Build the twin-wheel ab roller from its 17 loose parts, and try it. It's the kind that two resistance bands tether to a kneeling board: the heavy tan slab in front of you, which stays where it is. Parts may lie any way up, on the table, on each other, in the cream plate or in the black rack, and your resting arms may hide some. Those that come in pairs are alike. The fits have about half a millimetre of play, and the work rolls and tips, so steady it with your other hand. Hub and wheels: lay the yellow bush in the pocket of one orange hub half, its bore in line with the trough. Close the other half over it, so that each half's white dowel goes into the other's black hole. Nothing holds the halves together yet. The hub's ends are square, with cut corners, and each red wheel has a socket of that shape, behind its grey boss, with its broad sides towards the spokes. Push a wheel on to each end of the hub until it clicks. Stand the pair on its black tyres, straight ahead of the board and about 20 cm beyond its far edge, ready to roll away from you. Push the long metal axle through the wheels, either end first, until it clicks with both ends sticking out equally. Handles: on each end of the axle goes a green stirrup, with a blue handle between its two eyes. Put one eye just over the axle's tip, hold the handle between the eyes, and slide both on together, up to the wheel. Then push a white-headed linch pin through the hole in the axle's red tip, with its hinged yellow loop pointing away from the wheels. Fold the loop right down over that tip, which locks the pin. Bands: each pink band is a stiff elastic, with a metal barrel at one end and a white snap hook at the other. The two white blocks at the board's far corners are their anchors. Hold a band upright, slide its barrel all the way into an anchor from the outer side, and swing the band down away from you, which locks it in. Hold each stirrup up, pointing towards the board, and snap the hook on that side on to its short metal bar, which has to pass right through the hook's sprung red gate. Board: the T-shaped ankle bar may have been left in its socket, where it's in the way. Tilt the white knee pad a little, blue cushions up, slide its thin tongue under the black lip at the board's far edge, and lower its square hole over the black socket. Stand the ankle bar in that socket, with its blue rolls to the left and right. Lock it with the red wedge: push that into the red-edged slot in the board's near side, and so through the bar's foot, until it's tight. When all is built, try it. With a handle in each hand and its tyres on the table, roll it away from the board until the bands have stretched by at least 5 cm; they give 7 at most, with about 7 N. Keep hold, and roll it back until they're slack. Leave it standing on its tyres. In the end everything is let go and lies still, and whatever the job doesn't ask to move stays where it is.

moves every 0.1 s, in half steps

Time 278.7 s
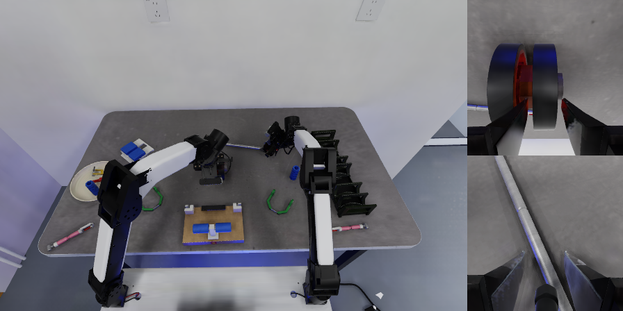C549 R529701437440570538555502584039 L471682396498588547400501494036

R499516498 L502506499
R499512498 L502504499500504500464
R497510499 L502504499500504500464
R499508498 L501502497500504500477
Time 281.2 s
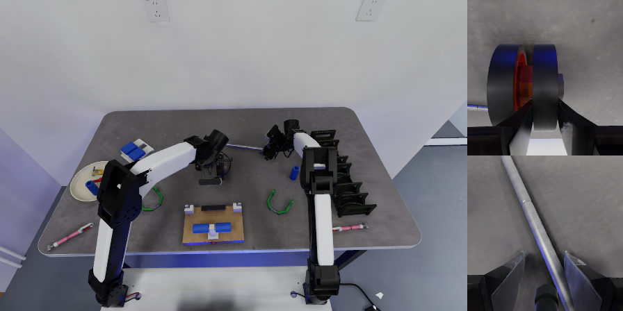C549 R529703434440571537555502584039 L471683396498588547400500496024

R492498482
R491500480
R490500478
R490502478
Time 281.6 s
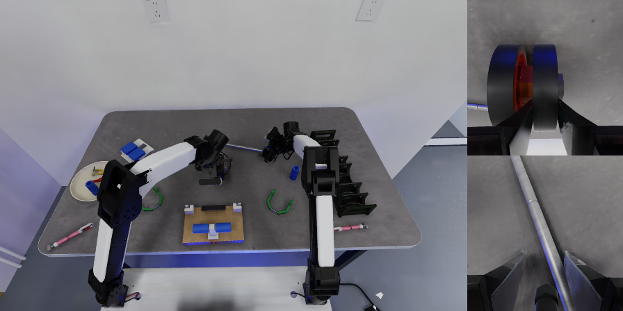C549 R528703431440570538555502584039 L471683396498588547400500496024

R490502476
R487504475
R487504475
R488506477
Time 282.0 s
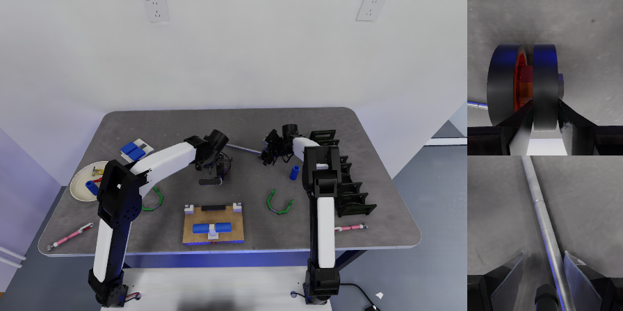C549 R526702426440570538555501584039 L471683396498588547400500496024

R488506477
R488504479
R493502486
R492500488
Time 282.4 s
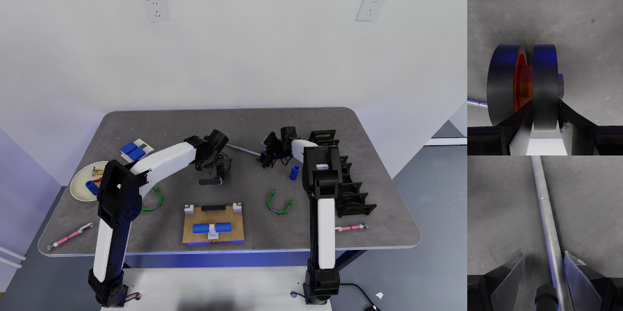C549 R524703423440570538555502584039 L471683396498588547400500496024

R491500486
R492500488
R492500490
R492500490
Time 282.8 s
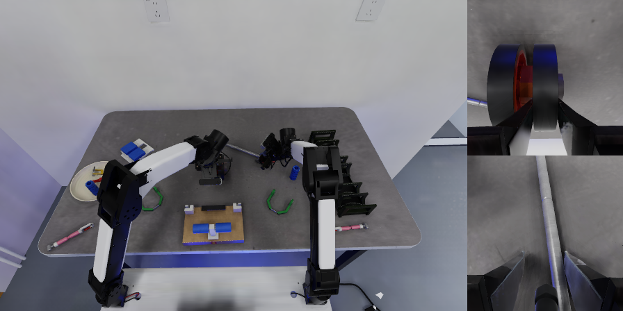C549 R523703421440570538555502584039 L471683396498588547400500496024

R495500491
R496498495
hold
hold
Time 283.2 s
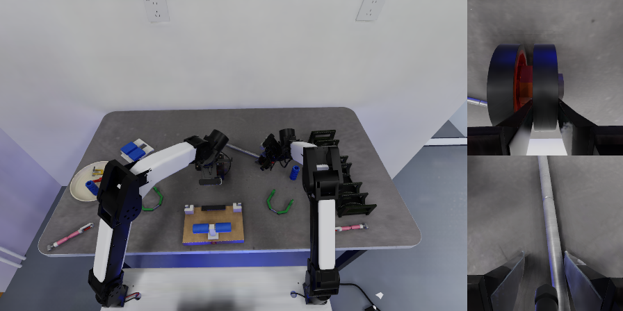C549 R523703421440571538555502584039 L471683396498588547400500496024

hold
hold
hold
hold
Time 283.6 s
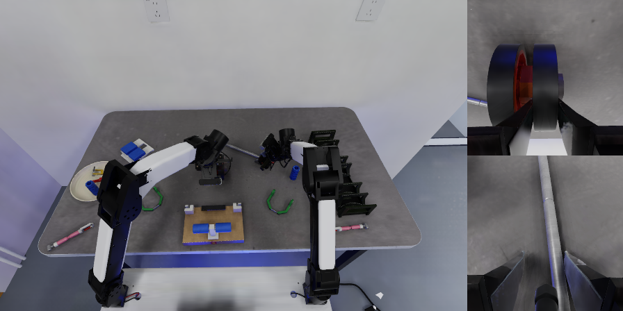C549 R523703421440570538555502584039 L471683396498588547400500496024

hold
hold
hold
R498498507500494500500
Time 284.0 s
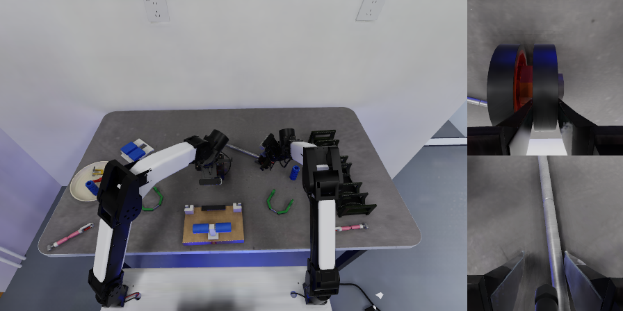C549 R523703421440570538555502584039 L471683396498588547400500496024

R498498513500488500500
R498500511500488500500
R497508503496488501500
R496508506498486501500
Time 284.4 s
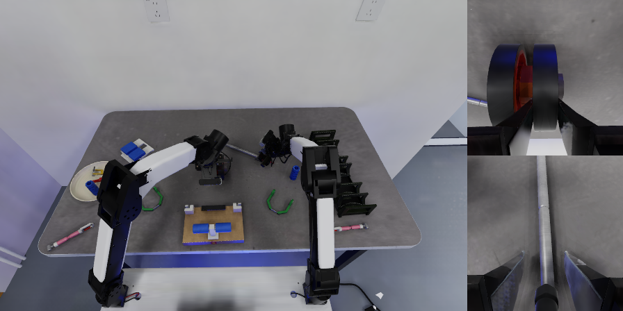C549 R522701424438571534550502587039 L471683396498588547400500496024

R494506506499488503500
R494510502499492503500
R494512500
R496510499
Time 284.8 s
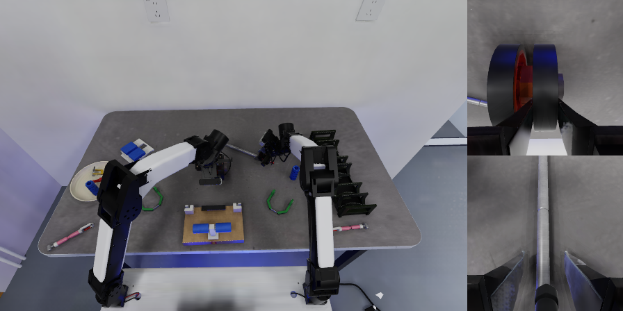C549 R522702425437571532547502588039 L471683396498588547400500496024

R497506499
R497506497499496503460
R497506497499496503460
R497506497499498503475
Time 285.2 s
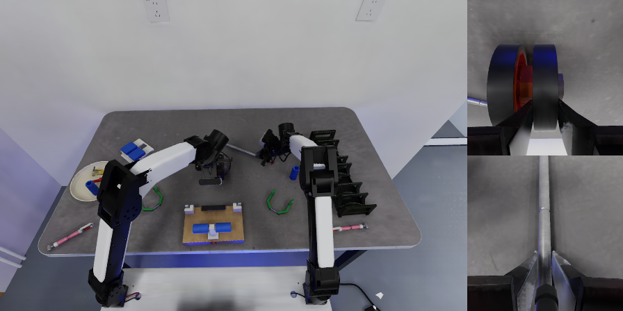C549 R521702425437571532546502589013 L471683396498588547400500496024

R497506499501498502487
R497508499501498502487
R497508499498498501487
R497506499
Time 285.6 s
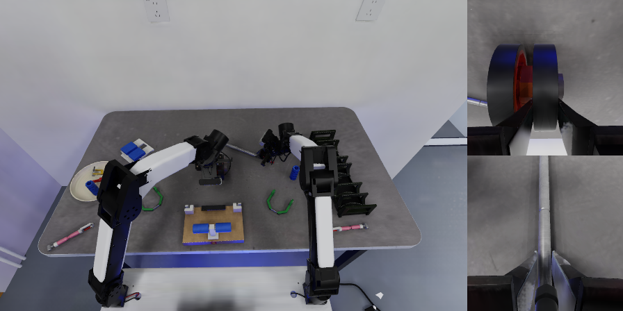C549 R521702425436571532546502589013 L471683396498588547400500496024

R499508496
R499508496
R499508496
R499508496
R499508498
R499508498
R499508498
R499508496
R499508498
R499506498
R499506498
R499506496
R501492496
R501478496501496502490
R515454482504488501490
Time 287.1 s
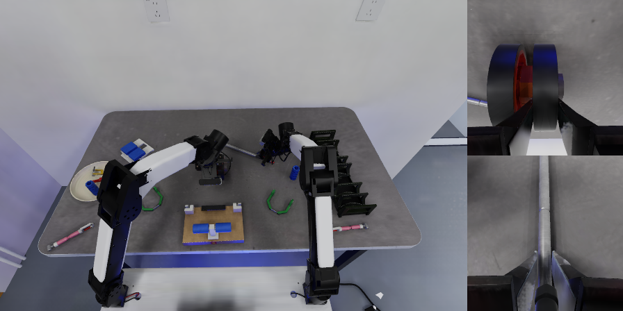C549 R522701424437572529545503589013 L471683396498588547400500496024

R529430473510482499490
R546422461517472500490
R553430450522462501490
R553454444519460500490
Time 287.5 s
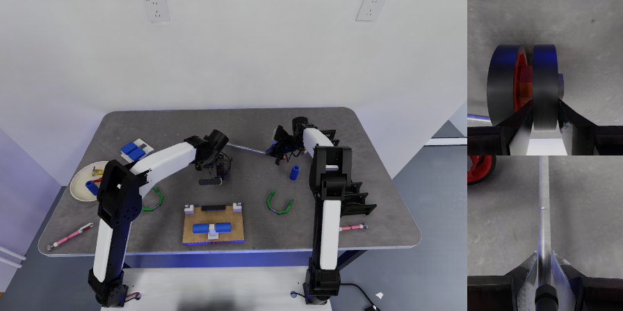C549 R532689417435571526530494595013 L471683396498588547400500496024

R548466443519460500490
R528474459516470503490
R525482462514472504490
R524488464514472504490
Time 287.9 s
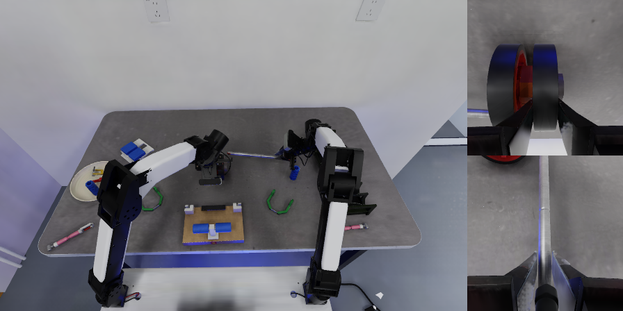C549 R539687410433571520514486598013 L471683396498588547400500496024

R526490464512474504490
R517488475510482505490
R506492479509484508490
R502496480507486508490
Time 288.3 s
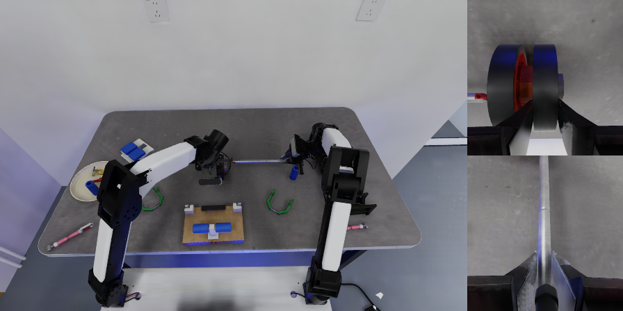C549 R544688405431571515501480598013 L471683396498588547400500496024

R500498481506488506490
R501498485506490506490
R498496488504492507490
R493496492503494508490
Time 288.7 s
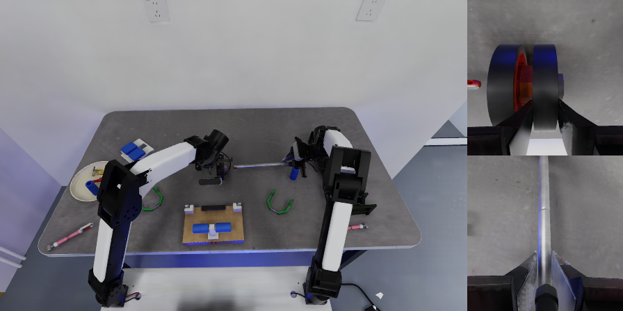C549 R546689403431571514495477597013 L471683396498588547400500496024

R487500494501496508490
R485504493500498506490
R487504494
R494504496
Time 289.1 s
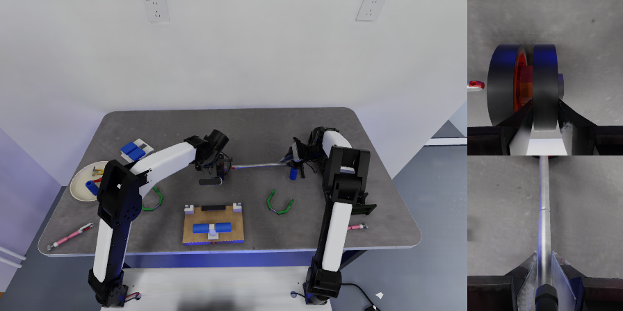C549 R544689402429569514494475597013 L471683396498588547400500496024

R501504496
R501506496
R501506496
R501504496
R501504496
R501506496
R501504496
R501504496
R501506496
R501504496
R501504496
R497506492499502503490
R493506492498502505490
R490508491498502505490
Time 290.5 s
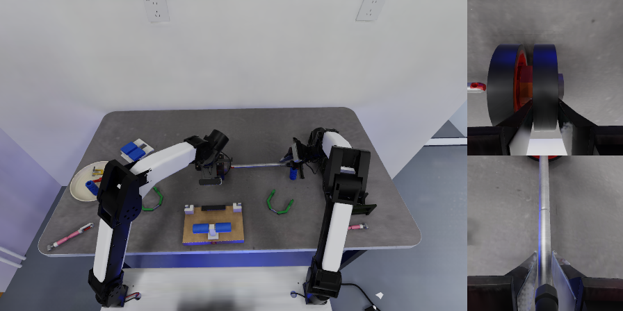C549 R543689402427567515495474596013 L471683396498588547400500496024

R489508491498504505490
R494508494
R501508497
R505508496
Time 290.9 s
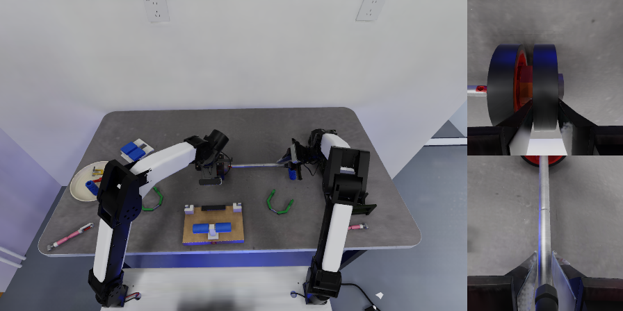C549 R541689401426565515497474596013 L471683396498588547400500496024

R505508496
R505508496
R505508496
R505508496
R505508496
R506506498
R506506498
R506506498
R506506498
R506506498
R505506496
R505506496
R505506496
R505506496
R506508498
R508508497
R508508497499500496490
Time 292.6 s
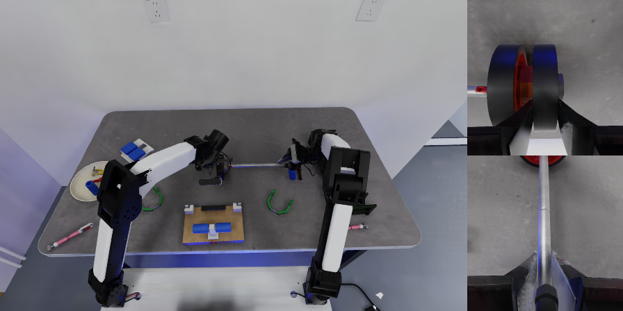C549 R541689401426565516498474596013 L471683396498588547400500496024

R506510498
R505510496
R506510498
R506510498
R506510498
R506510498
R506510498
R505508496
R503508497
R503508497
R503508497
R503508497
R503508497
R503508497
R503508497
R503508497
R503508497
R503506497490500495490
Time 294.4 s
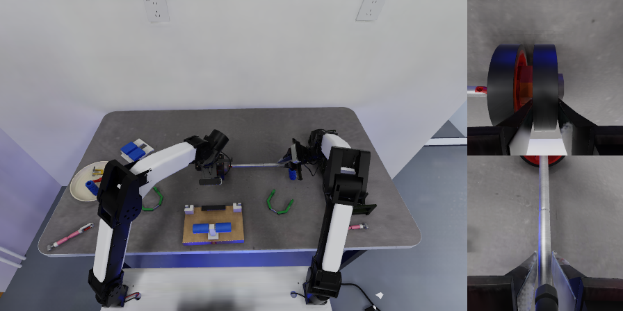C549 R541689401426566515498475597013 L471683396498588547400500496024

R503502497484500495490
R499502496473500496490
R494500494468502498490
R489498493469500502490
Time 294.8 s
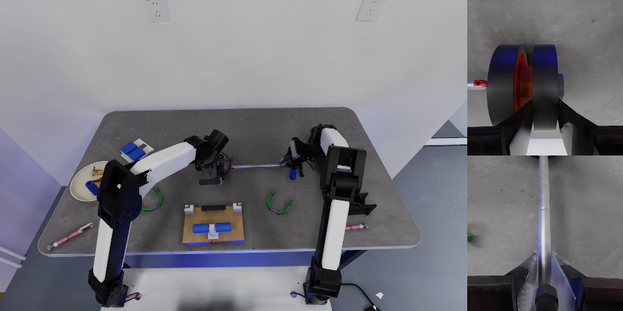C549 R543690401429571505497490599013 L471683396498588547400500496024

R488496496474500505490
R488494496485500505490
R489492498495500504490
R487492500
